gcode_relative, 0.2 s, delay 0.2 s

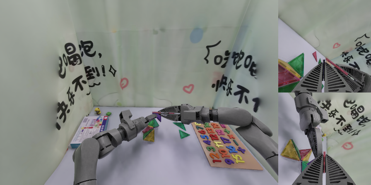R 377 -96 166, 47 82 -34, 58 0 81, 5. L 389 -66 129, 69 -70 -19, -21 -45 87, 4. Base. Camera -120 24 584, 87 0 -50, 0 -100 0

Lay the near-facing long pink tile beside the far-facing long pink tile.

T1 G91 G1 X6.0 Y-3.4 Z6.1 A-0.5 B-0.4 C-0.3 S0.0
T2 G91 G1 X0.0 Y0.0 Z0.0 A0.0 B0.1 C-0.1 S0.0
